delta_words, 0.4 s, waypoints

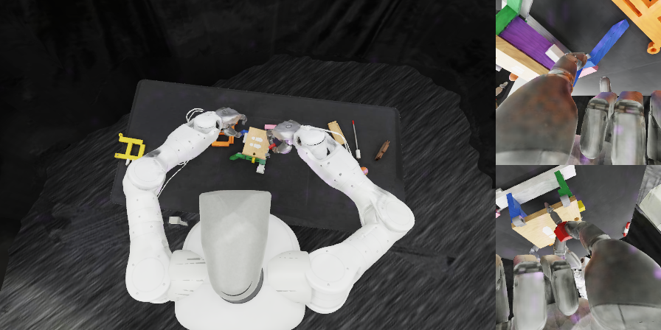R 85 1110 420, -29 95 -10, 29 -1 -96, 8, tips -39 -87 193, -39 -101 194, -24 -78 98, -3 -82 92, 18 -87 80. L -40 1206 534, 34 94 -4, 25 -5 97, 36, tips -46 71 198, -46 117 198, -25 75 101, -5 78 96, 15 80 86. Camera 1288, -1 96 30, 100 1 0

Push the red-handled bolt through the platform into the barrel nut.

R left 24 up 5 near 3 tipnear 2 ccw 1 tipleft 8 close 8t500500500r500500500 L right 0 tipaway 0 close 1l500500500
